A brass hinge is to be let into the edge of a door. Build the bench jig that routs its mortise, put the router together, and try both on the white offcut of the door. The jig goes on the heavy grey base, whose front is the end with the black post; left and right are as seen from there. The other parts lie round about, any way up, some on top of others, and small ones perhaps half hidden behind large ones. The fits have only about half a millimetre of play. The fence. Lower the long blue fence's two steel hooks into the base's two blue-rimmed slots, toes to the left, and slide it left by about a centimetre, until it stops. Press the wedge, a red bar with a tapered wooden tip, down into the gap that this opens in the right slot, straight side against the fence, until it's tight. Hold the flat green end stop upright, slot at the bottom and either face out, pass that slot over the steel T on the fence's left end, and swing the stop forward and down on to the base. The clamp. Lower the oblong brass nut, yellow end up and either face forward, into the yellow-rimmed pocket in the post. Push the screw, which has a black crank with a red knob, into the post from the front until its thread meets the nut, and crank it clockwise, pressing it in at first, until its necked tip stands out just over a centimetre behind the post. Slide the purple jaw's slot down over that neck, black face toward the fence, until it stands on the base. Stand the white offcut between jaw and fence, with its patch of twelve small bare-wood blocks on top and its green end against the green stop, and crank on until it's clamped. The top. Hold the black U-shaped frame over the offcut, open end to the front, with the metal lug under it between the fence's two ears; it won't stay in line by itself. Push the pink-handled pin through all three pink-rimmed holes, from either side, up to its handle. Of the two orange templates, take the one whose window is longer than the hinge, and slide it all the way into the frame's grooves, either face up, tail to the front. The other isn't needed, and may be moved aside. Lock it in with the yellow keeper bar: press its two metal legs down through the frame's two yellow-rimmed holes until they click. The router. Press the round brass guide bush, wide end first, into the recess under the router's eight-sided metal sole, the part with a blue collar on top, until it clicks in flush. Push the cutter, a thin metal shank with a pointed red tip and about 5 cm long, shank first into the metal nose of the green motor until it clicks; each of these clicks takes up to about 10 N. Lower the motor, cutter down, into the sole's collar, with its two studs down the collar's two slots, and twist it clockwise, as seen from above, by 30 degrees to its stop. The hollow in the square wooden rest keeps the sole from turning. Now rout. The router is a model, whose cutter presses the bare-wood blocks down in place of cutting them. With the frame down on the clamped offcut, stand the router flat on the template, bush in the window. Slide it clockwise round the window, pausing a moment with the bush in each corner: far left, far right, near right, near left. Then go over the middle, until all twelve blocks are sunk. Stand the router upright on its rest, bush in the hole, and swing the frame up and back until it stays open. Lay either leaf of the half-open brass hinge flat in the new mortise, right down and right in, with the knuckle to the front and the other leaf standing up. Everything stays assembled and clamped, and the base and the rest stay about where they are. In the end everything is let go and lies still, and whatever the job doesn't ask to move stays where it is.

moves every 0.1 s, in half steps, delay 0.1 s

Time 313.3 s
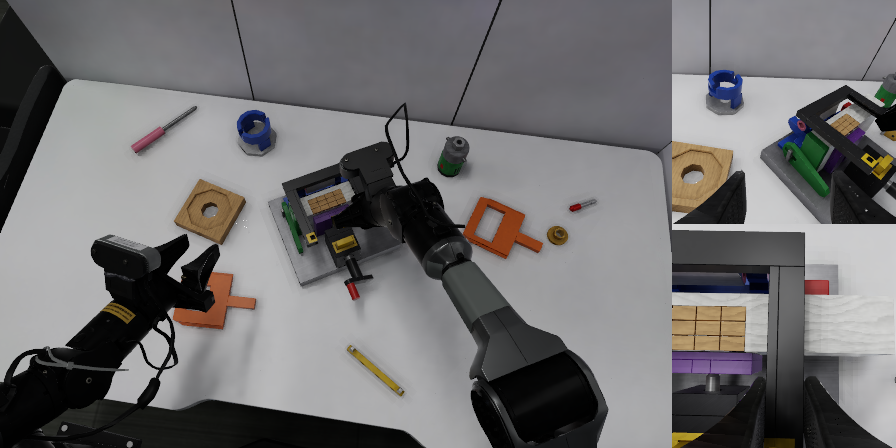C568 R510694339481588543593501538018 L451668311541542581591481464044

R495488507
R497490505
R497490505
R498492502
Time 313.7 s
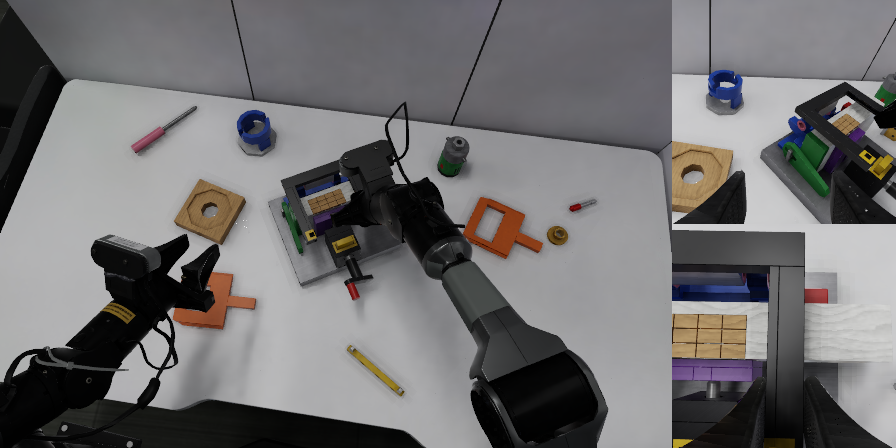C568 R510693340481587545593501538018 L451668311541542581591481464044

R498494502
R498496500
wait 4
R502502500
R502504502502500500490
R502506502
R502508500
R504510497
